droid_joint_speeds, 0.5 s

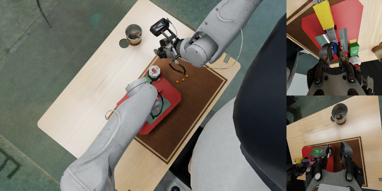R joints 4 -45 -55 -111 61 27 -41, 388 -219 171, 63 8 -78, -17 -96 -23, 35. L joints 16 -82 23 -80 -140 26 55, 302 1 122, 0 0 -100, 92 -39 0, 7. Camera 224 105 1109, 10 -14 -98, -80 -60 0

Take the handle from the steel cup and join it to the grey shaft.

[0.01, -0.28, 0.12, 0.37, 0.20, 0.27, 0.11, 0.70, -0.07, -0.03, 0.09, 0.00, 0.22, 0.27, -0.20, 1.00]
